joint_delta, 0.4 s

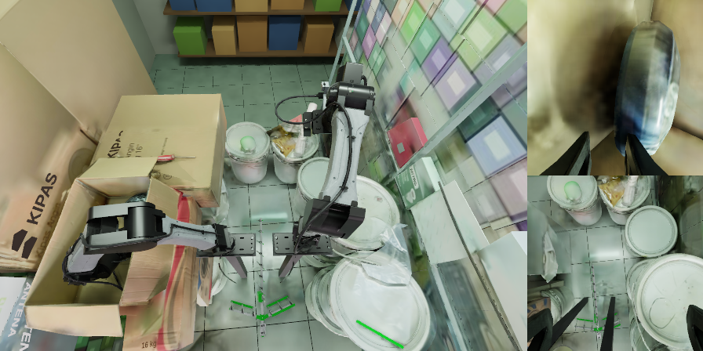R joints -13 78 98 -84 -5 -12, 275 -184 455, 45 -1 -89, 0 -100 1, 98. L joints 104 118 72 -64 50 20, 53 453 198, 80 -2 -60, 60 7 80, 28. Camera -188 13 994, 49 -2 -87, -2 -100 1

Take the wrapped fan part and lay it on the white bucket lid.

L477485528450626520529
